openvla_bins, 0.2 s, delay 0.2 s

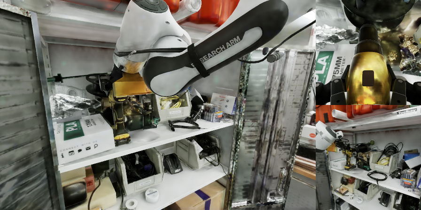R -156 -47 572, -42 46 78, 85 -11 52, 59. Camera 275, 1 -98 -22

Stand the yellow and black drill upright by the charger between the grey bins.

132 126 123 129 128 129 55
